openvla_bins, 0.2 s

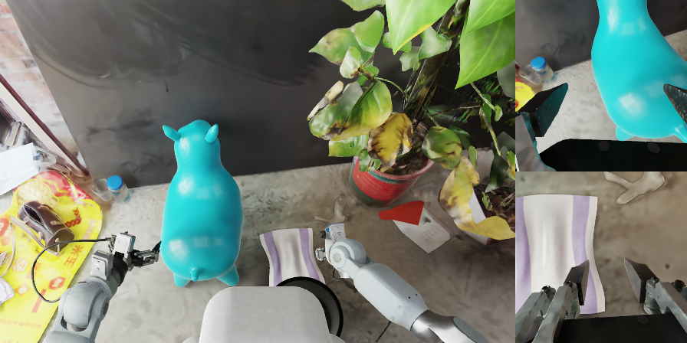R 233 275 1516, -5 15 99, 99 -11 7, 43. L -319 184 1251, 22 -38 90, 96 23 -14, 101. Camera 1566, -1 -49 -87

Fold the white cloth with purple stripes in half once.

118 133 145 117 131 131 91 128 128 128 128 128 128 255
